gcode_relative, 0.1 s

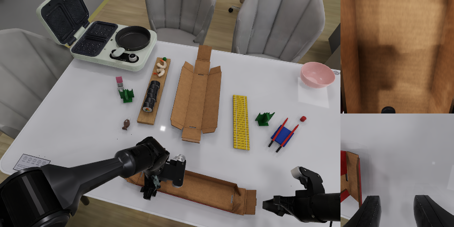R 277 -269 49, 7 40 -92, 2 -92 -40, 32. L 294 85 14, 1 0 -100, -100 5 -1, 82. Camera 105 -3 695, 54 12 -83, 22 -97 0

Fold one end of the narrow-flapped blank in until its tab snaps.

T1 G91 G1 X0.3 Y0.2 Z-6.2 A-1.6 B0.5 C0.4 S31.6
T2 G91 G1 X0.0 Y0.0 Z0.0 A0.0 B0.0 C0.0 S83.4
